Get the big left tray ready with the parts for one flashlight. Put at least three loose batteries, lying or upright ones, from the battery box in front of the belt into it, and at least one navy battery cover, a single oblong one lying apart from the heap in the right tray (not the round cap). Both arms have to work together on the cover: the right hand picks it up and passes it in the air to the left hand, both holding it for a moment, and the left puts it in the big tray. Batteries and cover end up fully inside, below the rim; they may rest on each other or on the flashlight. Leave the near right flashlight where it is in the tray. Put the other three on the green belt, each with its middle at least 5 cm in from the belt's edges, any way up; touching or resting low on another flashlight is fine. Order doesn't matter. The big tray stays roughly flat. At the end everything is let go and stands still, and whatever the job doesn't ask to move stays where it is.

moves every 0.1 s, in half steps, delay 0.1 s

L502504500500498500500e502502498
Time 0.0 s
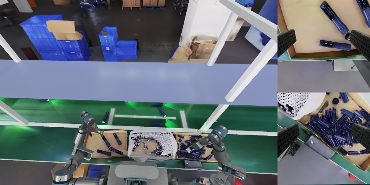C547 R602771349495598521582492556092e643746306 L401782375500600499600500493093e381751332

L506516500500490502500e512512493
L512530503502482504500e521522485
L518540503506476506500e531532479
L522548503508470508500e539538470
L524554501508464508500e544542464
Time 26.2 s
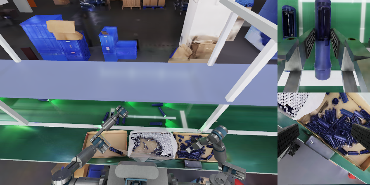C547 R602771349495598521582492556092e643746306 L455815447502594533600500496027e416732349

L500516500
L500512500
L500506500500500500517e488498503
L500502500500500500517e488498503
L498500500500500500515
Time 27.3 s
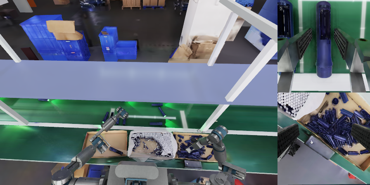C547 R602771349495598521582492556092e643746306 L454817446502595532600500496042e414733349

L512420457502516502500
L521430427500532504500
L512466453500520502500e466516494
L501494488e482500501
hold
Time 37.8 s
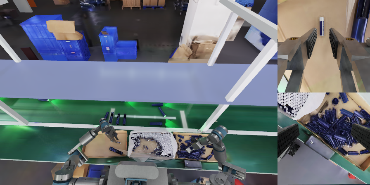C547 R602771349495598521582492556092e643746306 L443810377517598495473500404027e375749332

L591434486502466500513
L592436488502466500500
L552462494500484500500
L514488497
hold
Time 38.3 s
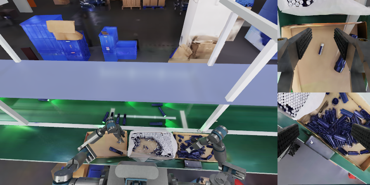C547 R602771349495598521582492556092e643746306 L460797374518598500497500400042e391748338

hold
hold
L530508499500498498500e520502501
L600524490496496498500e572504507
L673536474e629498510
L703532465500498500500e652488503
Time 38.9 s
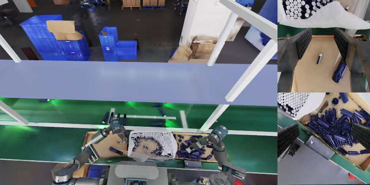C547 R602771349495598521582492556092e643746306 L474800373518598498499498400042e400748339

L688518462504500500500e644480496
L627504470e596480494
L551500488e540490496
L508500500
hold
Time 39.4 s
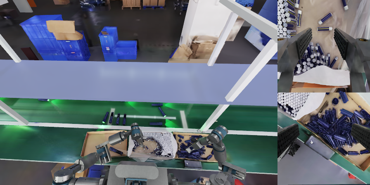C547 R602771349495598521582492556092e643746306 L507804366519598499499500400042e425745338

hold
hold
L502512498502498500515
L506524498502498500515
L506528496500498500510
L504526496500496500500
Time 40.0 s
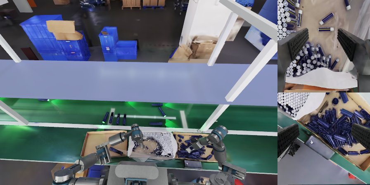C547 R602771349495598521582492556092e643746306 L507806366519598501500501400055e425746338

L506528496
L504516498
L502516500e509512486
L504524500e509514484
L506530498
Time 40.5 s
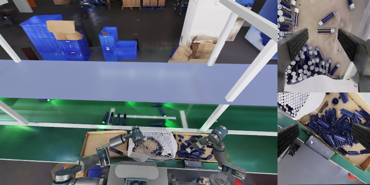C547 R602771349495598521582492556092e643746306 L508812366518598501502501400056e425749335

L504528500
L504528500
L506528500
L504518500
L500512500e509510488
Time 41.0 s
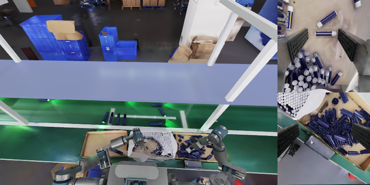C547 R602771349495598521582492556092e643746306 L509819366518598501502501400056e426751333

L502512500e511510485
L502506498498498500460
L500500500500498500460
L500500500500500500460
L500502500500500500460
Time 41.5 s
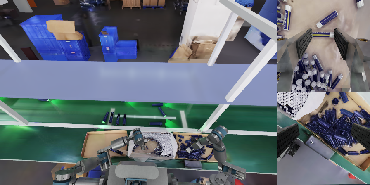C547 R602771349495598521582492556092e643746306 L510821366518598501503501400042e427752331

L500500500500500500460
L500500500500500500460
L500454500
L500410500
L480396507
L458400512
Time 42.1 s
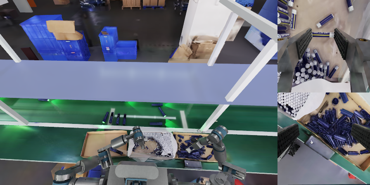C547 R602771349495598521582492556092e643746306 L509810365518598501502500400042e427750333

L433418519
L419434520e443480535
L411438522e436476537
L409438524
L450466512
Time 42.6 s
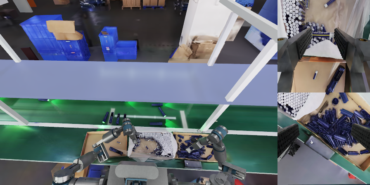C547 R602771349495598521582492556092e643746306 L490790370518598501503500400042e418744341

L486490505
hold
hold
L488510505e488504499
L455536518496494498490e456520490
L409566532494488496490e413534478
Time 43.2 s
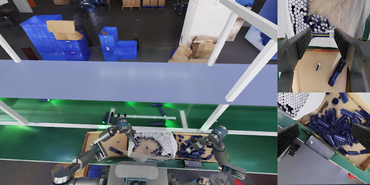C547 R602771349495598521582492556092e643746306 L483788373519598501503500400042e411744341

L368586540494484498490e380540463
L338590541496480500490e364536452
L324582540500480502490e361524442
L327568532504484504490e371514440
L355546523506488504490e398502449
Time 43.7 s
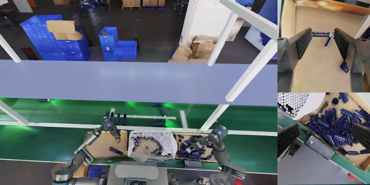C547 R602771349495598521582492556092e643746306 L445808383519598502518498402042e382752332

L408524512504494504490e439498469
L464510504e479498489
L494502500
hold
hold
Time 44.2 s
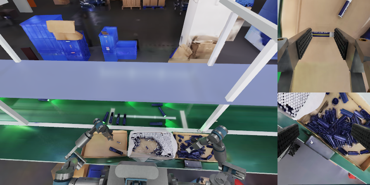C547 R602771349495598521582492556092e643746306 L429813386517598505521501402042e369752325

hold
L500512500
L500524500
L500528500
L500528500
L500518498
L500510498
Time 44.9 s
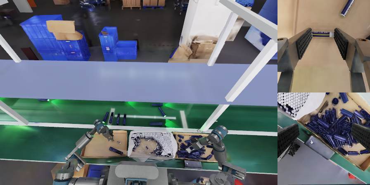C547 R602771349495598521582492556092e643746306 L429819386518598505521501402042e369754323

L500510500
L500508500500500500514
L500502500500500500514
L500500500500500500513
L500500500500500500505
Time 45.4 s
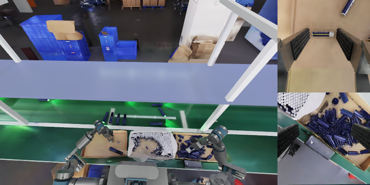C547 R602771349495598521582492556092e643746306 L430820386518598505521501402052e369754323

hold
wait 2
L496460498
L494420498
L518404497500516498489
L542402492502532496489
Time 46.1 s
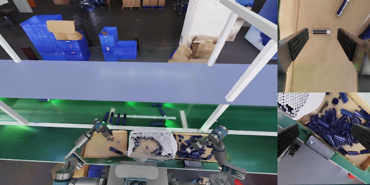C547 R602771349495598521582492556092e643746306 L430811384518598504519500402053e370752326

L567414487502536494492
L583432482502534494500
L552464490502520496500
L512490499
hold
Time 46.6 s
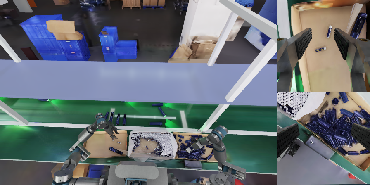C547 R602771349495598521582492556092e643746306 L444793382523597501494502400043e377745336

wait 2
L520504499500504500500e512500505
L574516495498520496500e545502516
L639528486496538490500e585500528
L685532474495548488500e616494535
L708530461499556488500e636482534
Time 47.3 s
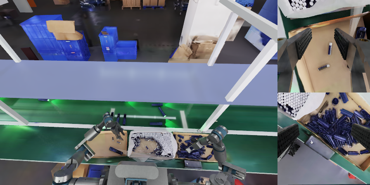C547 R602771349495598521582492556092e643746306 L464799379526596493474500403043e389744340

L700522455504558490500e635474526
L678514452508552494500e629466516
L636506462510540496500e600468507
L583502474506526498500e564478503
L532500491502510498500e524490501
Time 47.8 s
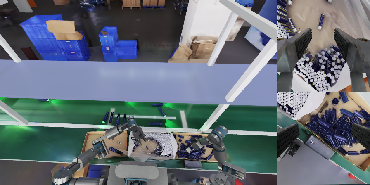C547 R602771349495598521582492556092e643746306 L509804368527595485434507425043e419738345

L506500498
hold
hold
hold
L506510498500500500491
L510520496500500500491
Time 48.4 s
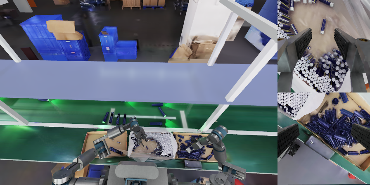C547 R602771349495598521582492556092e643746306 L511804368527595485432508427042e421738345

L510524494500502500494
L512526493
L512524493e517516485
L508518494e515516485
L508520494
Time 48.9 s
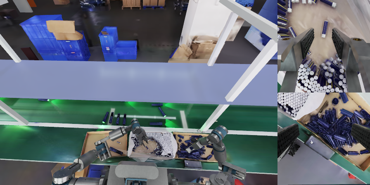C547 R602771349495598521582492556092e643746306 L514809367527595486432508427034e424740343

L508524496
L508526496
L508528496
L508528496
L508526496
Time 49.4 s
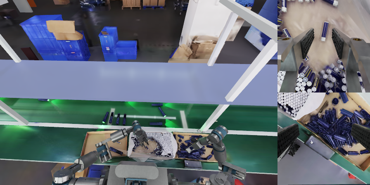C547 R602771349495598521582492556092e643746306 L516816366527595485432508427034e425742341

L504516496e511512485
L502512496e511512485
L504512496
L502506498500500500465
L500500500500500500465
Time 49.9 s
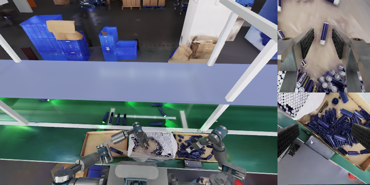C547 R602771349495598521582492556092e643746306 L517820365527595485432508427028e427745338

L500500500500500500478
L500500500500500500492
L500500500500500500492
L500500500500500500492
L500456500
L500410500
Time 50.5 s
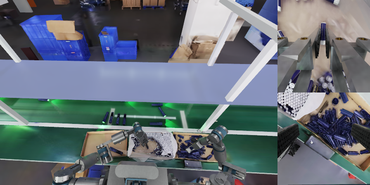C547 R602771349495598521582492556092e643746306 L516819364527595485432508427008e427744339

L480396505
L456404508
L431418513
L417434514
L409440514
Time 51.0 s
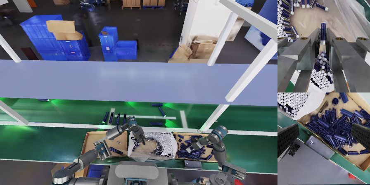C547 R602771349495598521582492556092e643746306 L506795365527595485432508427008e421739344

L413440514e433478525
L448464508e457480518
L484490505
hold
hold
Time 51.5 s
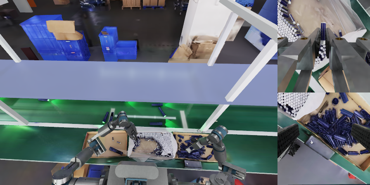C547 R602771349495598521582492556092e643746306 L492785368527595486432508427008e408737347

hold
L486510505498494500492e488510495
L445536518492478496492e447534480
L387566535486460493492e398562455
L330590542484444495492e361574428
L288598540488436501492e344566405
L263590529494438508492e345546393
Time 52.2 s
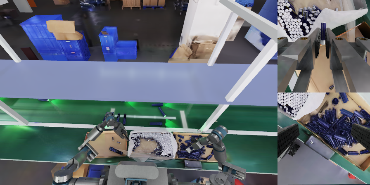C547 R602771349495598521582492556092e643746306 L465800376535593487460503409008e388748336

L266568514499446512492e361522394
L304544503503460514492e392504411
L376524496503476512492e435496445
L452508496500490504492e475498479
L490502500
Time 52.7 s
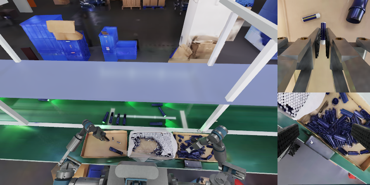C547 R602771349495598521582492556092e643746306 L418812379530596500495501400008e360753315

hold
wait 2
L500510500
L500524500
L500528500
L500528500
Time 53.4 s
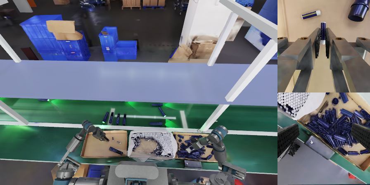C547 R602771349495598521582492556092e643746306 L418815379530595500496501400008e359754314

L500520500
L500512498
L500510500
L500508500500500500518
L500502500500500500518
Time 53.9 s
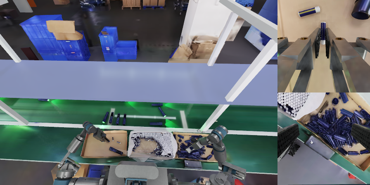C547 R602771349495598521582492556092e643746306 L418819379530595500496501400009e360755313

L500500500500500500515
hold
hold
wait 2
L494460500
L488422501
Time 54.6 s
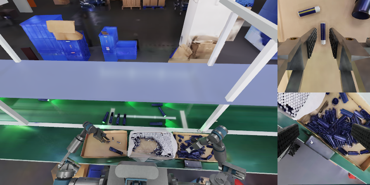C547 R602771349495598521582492556092e643746306 L418818378530595499496500400024e360755313

L504422502500500500526
L520442499500502500526
L516470499502502500516
L504492502
hold
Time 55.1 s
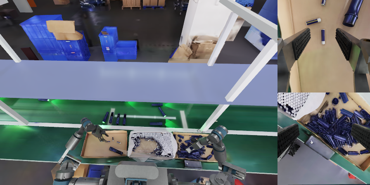C547 R602771349495598521582492556092e643746306 L419804379530595500496501400048e359751318

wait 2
R500504504500504502500e500504494
R505512514502518508500e499514478
R513526525503536516500e500528456
R530540535503552520500e499538436
R558550537503564520500e500540420
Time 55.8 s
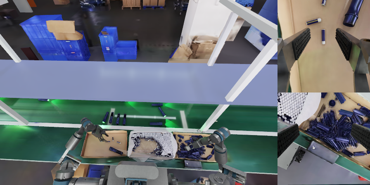C547 R604775353491597525592499539092e642750299 L419804379530595500496502400048e359751318

R592562532503572516500e502538406
R627572518502578510500e501532396
R656576497502578502500e501524392
R675574474500574494500e501514394
R676566454500566490500e502504404
